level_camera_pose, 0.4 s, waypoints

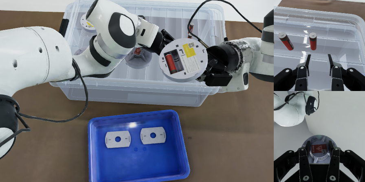R 94 456 315, -75 -44 -49, 59 -11 -80, 45. L 144 712 548, 79 61 -1, 2 -5 -100, 36. Camera 910, -1 87 50, 100 1 0
R524614329425456451559489420045 L536678387579561499502495400036

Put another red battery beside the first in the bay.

R524614329425456450559489420005 L536673390582557500500500400036
